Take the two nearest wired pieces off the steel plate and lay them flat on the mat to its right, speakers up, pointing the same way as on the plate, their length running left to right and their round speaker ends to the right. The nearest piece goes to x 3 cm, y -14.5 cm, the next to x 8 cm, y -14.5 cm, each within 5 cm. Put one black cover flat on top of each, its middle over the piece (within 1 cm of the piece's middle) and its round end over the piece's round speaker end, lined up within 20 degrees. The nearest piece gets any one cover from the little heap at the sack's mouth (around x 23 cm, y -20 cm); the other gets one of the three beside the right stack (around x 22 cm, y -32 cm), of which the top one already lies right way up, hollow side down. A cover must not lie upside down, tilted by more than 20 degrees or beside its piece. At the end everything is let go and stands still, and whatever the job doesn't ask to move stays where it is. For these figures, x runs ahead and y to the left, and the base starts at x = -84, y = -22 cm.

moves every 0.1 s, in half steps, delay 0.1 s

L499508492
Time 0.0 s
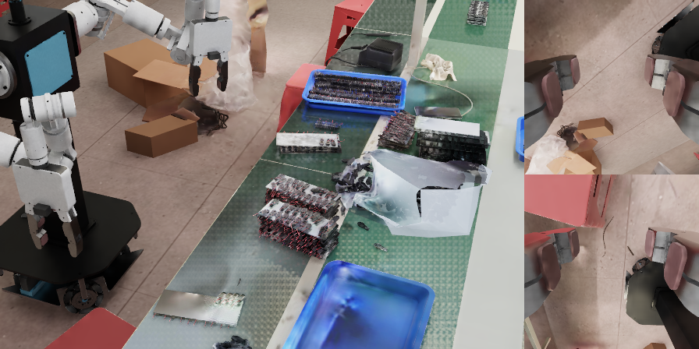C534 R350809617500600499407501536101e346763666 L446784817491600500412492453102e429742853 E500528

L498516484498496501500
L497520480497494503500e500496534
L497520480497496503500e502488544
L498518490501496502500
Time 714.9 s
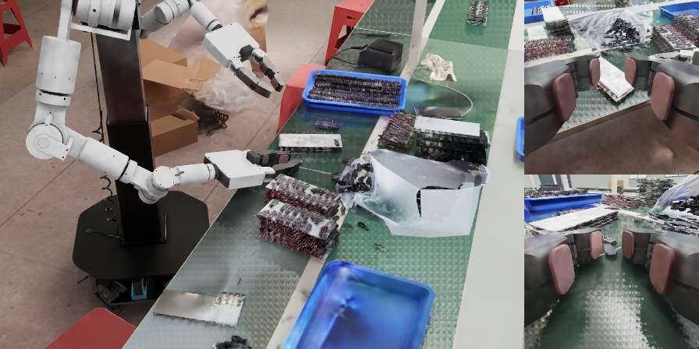C534 R521778682583522552553503415037e356719626 L508740730566546441432504427047e381731842 E500528

R500502500500500500484
hold
hold
hold
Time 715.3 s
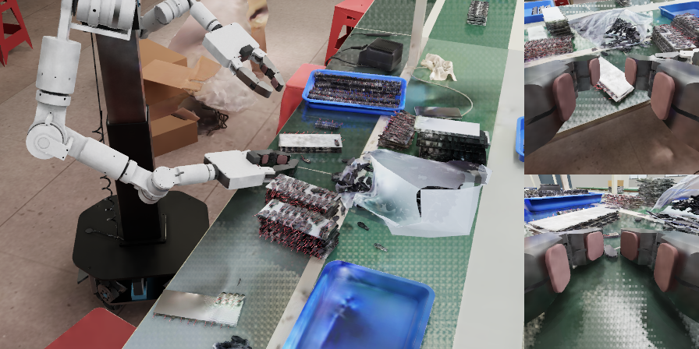C534 R521778682582522552553503415021e357719626 L508740730566546441432504427047e381731842 E500528

hold
hold
hold
hold
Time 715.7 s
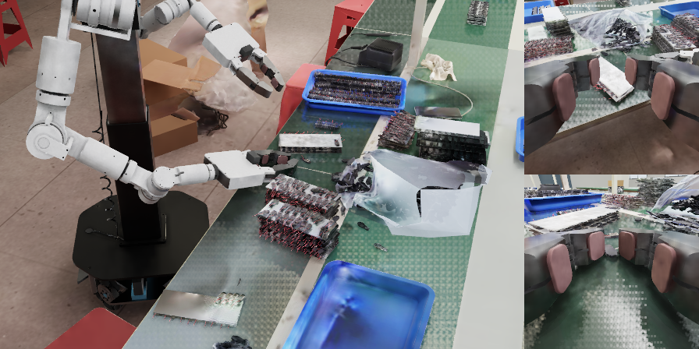C534 R521778682582522552553503415021e357719626 L508740730566546441432504427048e381731842 E500528

hold
hold
hold
hold
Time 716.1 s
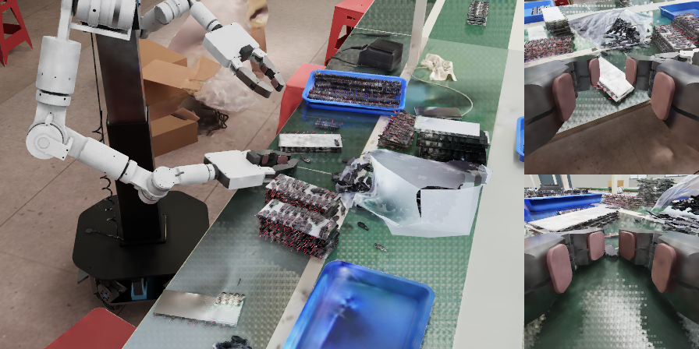C534 R521778682582522552553503415021e357719627 L508740730566546441432504427048e381731842 E500528

hold
hold
hold
hold
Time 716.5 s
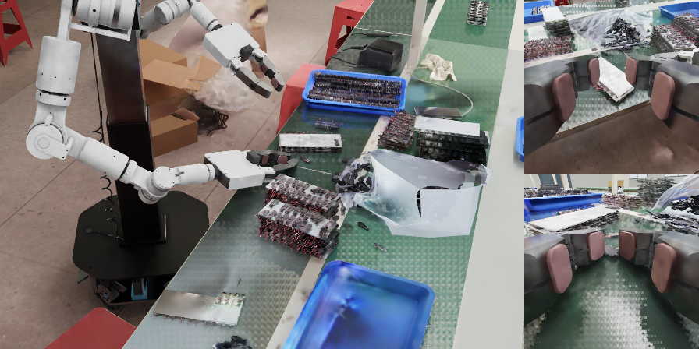C534 R521778682582522552553503415021e357719627 L508740730566546441432504427048e381731842 E500528

hold
hold
hold
hold
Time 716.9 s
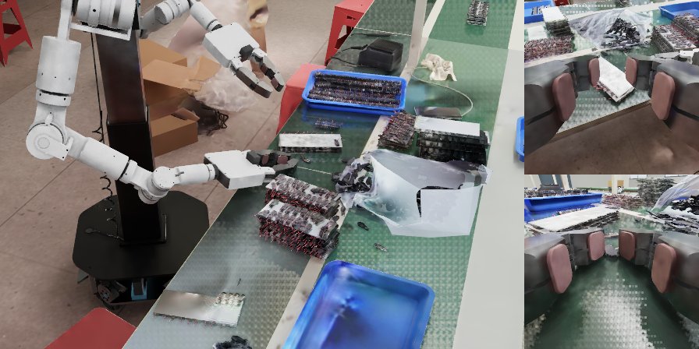C534 R521778682582522552553503415021e357719627 L508740730566546441432504427048e381731842 E500528

hold
hold
hold
hold
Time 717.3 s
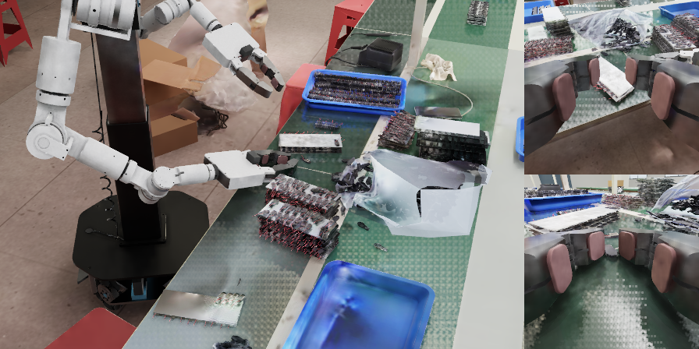C534 R521778682582522552553503415021e357719627 L508740730566546441432504427047e381731842 E500528

hold
hold
hold
hold
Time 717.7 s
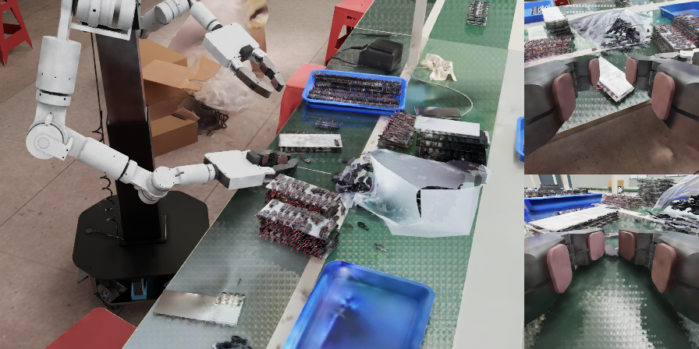C534 R521778682582522552553503415021e357719627 L508740730566546441432504427047e381731842 E500528

hold
hold
hold
hold
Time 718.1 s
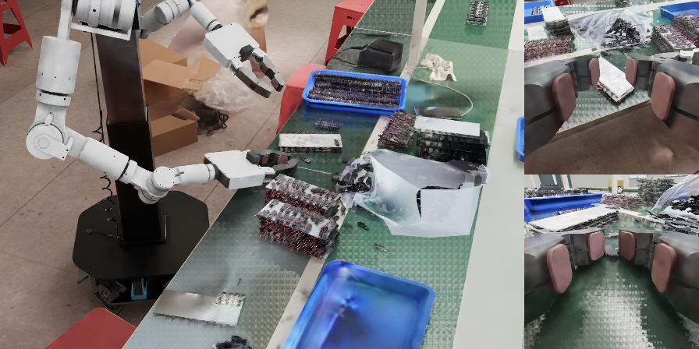C534 R521778682582522552553503415021e357719627 L508740730566546441432504427047e381731842 E500528

hold
hold
hold
hold
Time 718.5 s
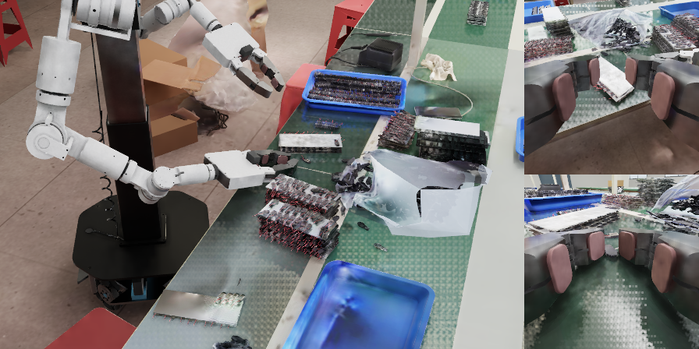C534 R521778682582522552553503415021e357719627 L508740730566546441432504427046e381731842 E500528

hold
hold
hold
hold
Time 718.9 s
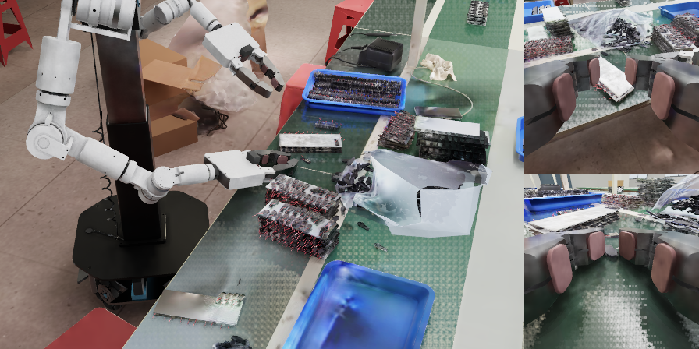C534 R521778682582522552553503415021e357719627 L508740730566546441432504427046e381731842 E500528

hold
hold
hold
hold
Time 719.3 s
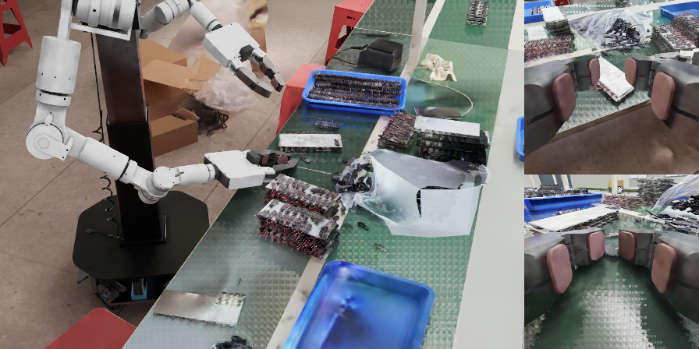C534 R521778682582522552553503415021e357719627 L508740730566546441432504427047e381731842 E500528

hold
hold
hold
hold
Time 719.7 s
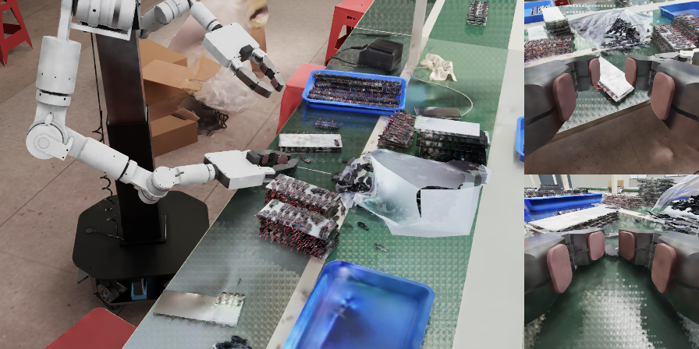C534 R521778682582522552553503415021e357719627 L508740730566546441432504427046e381731842 E500528

hold
hold
hold
hold
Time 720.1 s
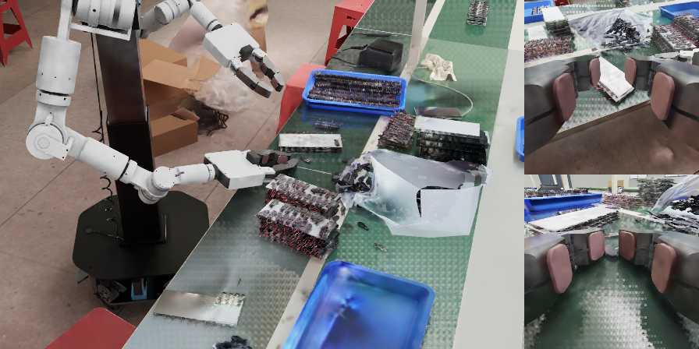C534 R521778682582522552553503415021e357719627 L508740730566546441432504427045e381731842 E500528

hold
hold
hold
hold
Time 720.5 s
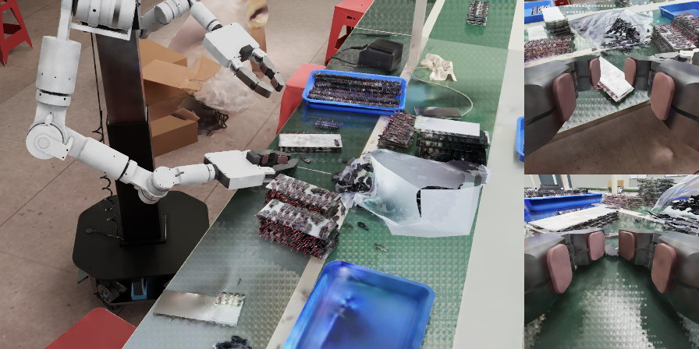C534 R521778682582522552553503415021e357719627 L508740730566546441432504427046e381731842 E500528

hold
hold
hold
hold
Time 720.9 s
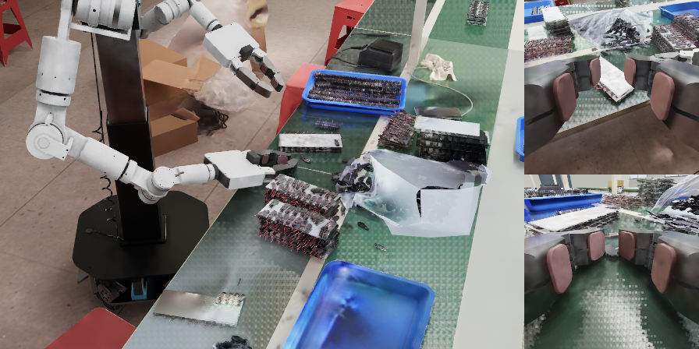C534 R521778682582522552553503415021e357719627 L508740730566546441432504427045e381731842 E500528

hold
hold
hold
hold
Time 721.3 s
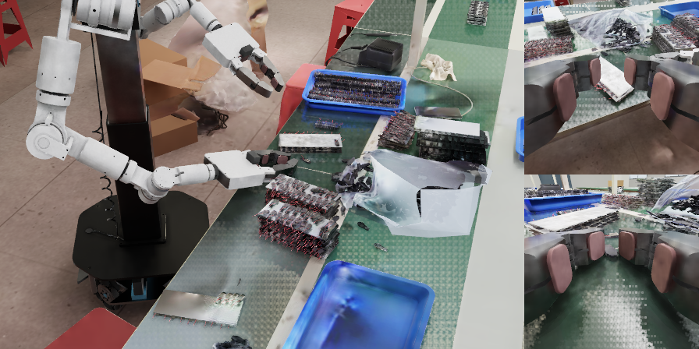C534 R521778682582522552553503415021e357719627 L508740730566546441432504427045e381731842 E500528

hold
hold
hold
hold
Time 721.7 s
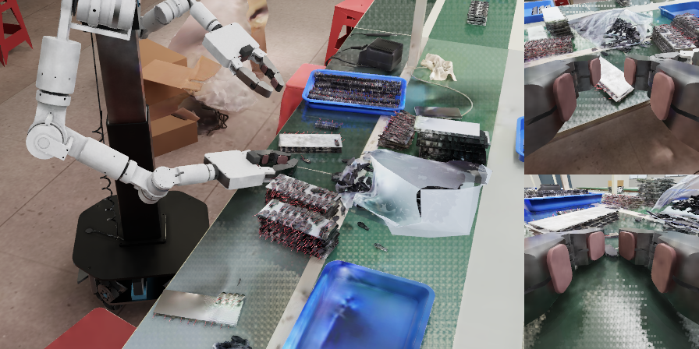C534 R521778682582522552553503415021e357719627 L508740730566546441432504427045e381731842 E500528

hold
hold
hold
hold
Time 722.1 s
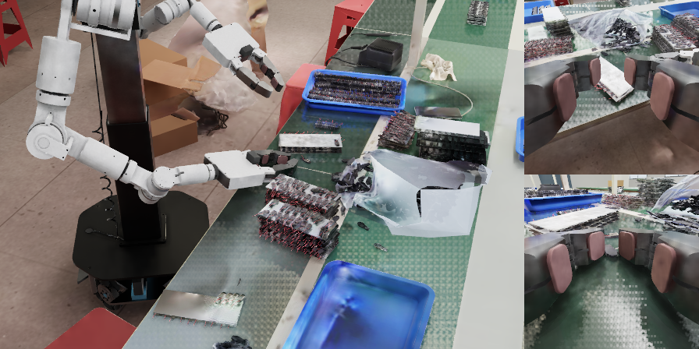C534 R521778682582522552553503415021e357719627 L508740730566546441432504427046e381731842 E500528

hold
hold
hold
hold
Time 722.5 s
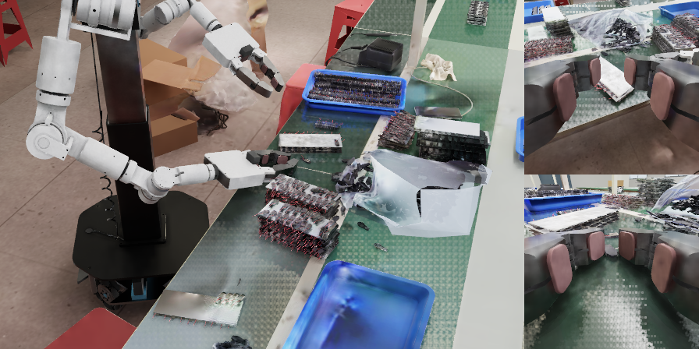C534 R521778682582522552553503415021e357719627 L508740730566546441432504427046e381731842 E500528

hold
hold
hold
hold
